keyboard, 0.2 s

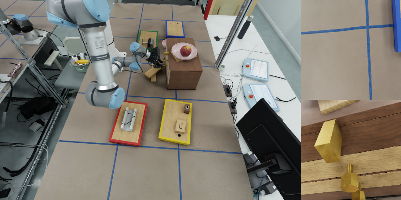R 107 900 999, 69 69 19, 2 25 -97, 42. L 147 774 1955, -4 99 10, -13 10 -99, 88. Camera 1006, 1 82 57, 100 -1 0

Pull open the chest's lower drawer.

R> d3 f3 x1
